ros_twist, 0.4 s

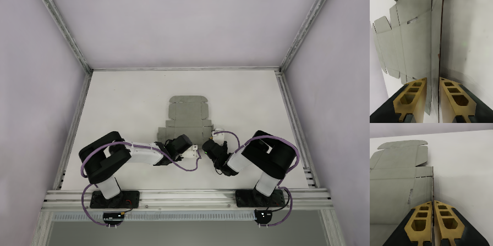R 277 -130 21, 85 3 -53, 0 -100 -5, 1. L 241 34 24, 57 -21 -80, -81 1 -58, 21. Camera -157 11 955, 49 0 -87, -1 -100 0

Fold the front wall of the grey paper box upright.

right_twist: {linear: {x: 0.001, y: 0.000, z: 0.002}, angular: {x: 0.00, y: 0.00, z: 0.00}}
right_gripper: {position: 0.000}
left_twist: {linear: {x: 0.016, y: -0.016, z: 0.010}, angular: {x: -0.10, y: -0.05, z: 0.02}}
left_gripper: {position: 0.000}
